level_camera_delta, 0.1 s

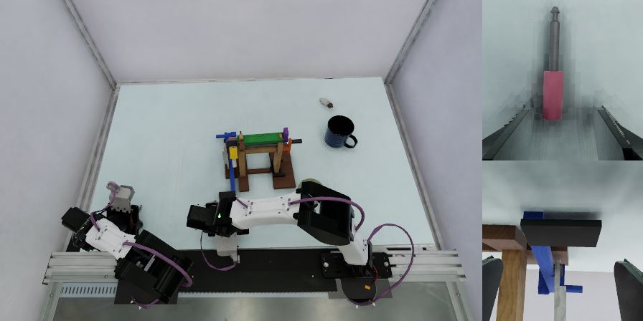R -68 918 369, -2 89 46, -100 1 -7, 71. L -370 941 320, 15 74 66, 98 -3 -19, 38. Camera 961, -2 87 50, 100 3 0

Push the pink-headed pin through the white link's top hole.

R500500500500500500501 L495496510507504504499
